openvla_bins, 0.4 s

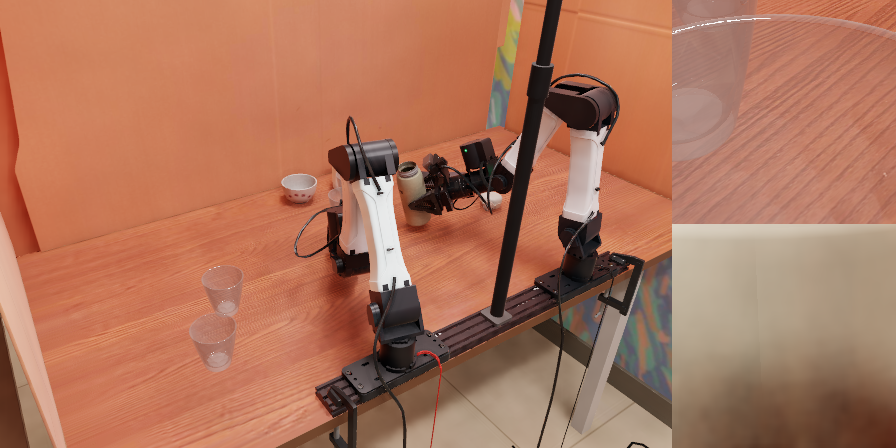R 201 -67 1431, -90 21 39, 18 -62 76, 66. L 50 19 1399, 18 -26 95, 98 11 -16, 73. Camera 782, 0 -85 -52

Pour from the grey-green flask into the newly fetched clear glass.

89 131 115 160 139 88 167 128 128 128 128 129 128 184
